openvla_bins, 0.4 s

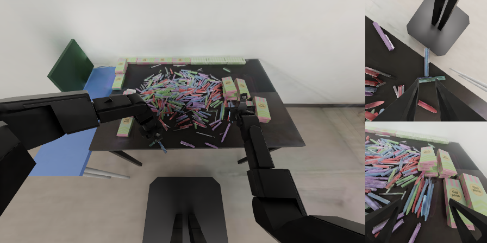R 294 -70 645, 10 -43 90, 99 -4 -13, 99. L -133 86 600, 21 71 68, -80 52 -30, 33. Base. Camera 626, 0 -50 -87

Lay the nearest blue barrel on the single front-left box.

128 128 128 128 128 128 253 128 130 130 128 127 128 86 128 128 128
